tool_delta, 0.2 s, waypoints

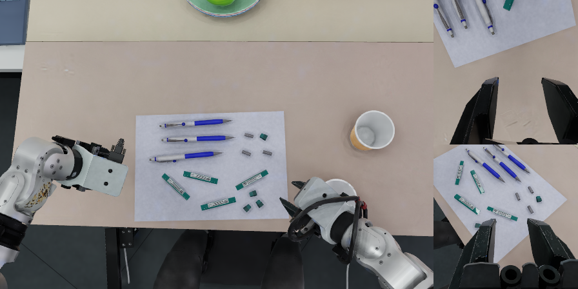R 86 726 49, -61 62 49, 63 0 78, 29. L -231 756 94, 25 97 4, -32 12 -94, 39. Camera 864, -5 98 18, 100 5 0

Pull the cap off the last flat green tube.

R502510493501500497501 L498499495503504495501
